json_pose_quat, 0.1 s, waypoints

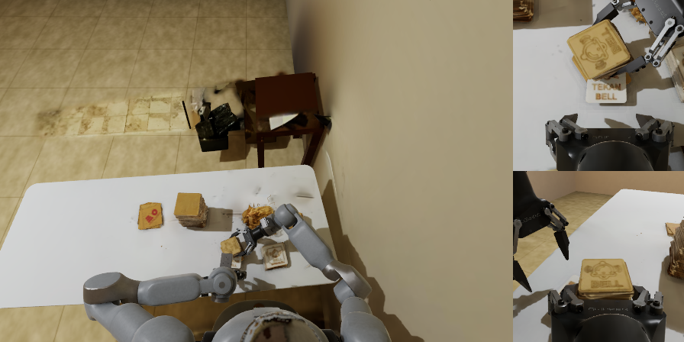R 353 127 61, -31 80 -51, 93 36 0, 79. L 254 128 53, 26 -3 -97, -10 -100 0, 92. Camera 75 38 1274, 48 -2 -88, -2 -100 1
{"right": {"position": [0.353, 0.127, 0.061], "rotation": [0.410, -0.490, -0.716, -0.280], "gripper": 0.079}, "left": {"position": [0.254, 0.128, 0.053], "rotation": [0.008, 0.990, -0.048, 0.131], "gripper": 0.092}}

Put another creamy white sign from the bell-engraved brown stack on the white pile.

{"right": {"position": [0.359, 0.132, 0.067], "rotation": [0.413, -0.489, -0.715, -0.282], "gripper": 0.038}, "left": {"rotation": [0.009, 0.990, -0.047, 0.131], "gripper": 0.093}}
